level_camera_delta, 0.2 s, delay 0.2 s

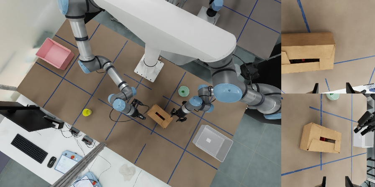R 20 1022 -78, 55 77 -33, 67 -64 -38, 42. L 308 1106 -98, -31 82 -49, 77 -9 -64, 60. Camera 1362, 0 99 12, 100 0 0

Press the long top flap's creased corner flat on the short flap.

R500500500500500500501 L491547490500500500460
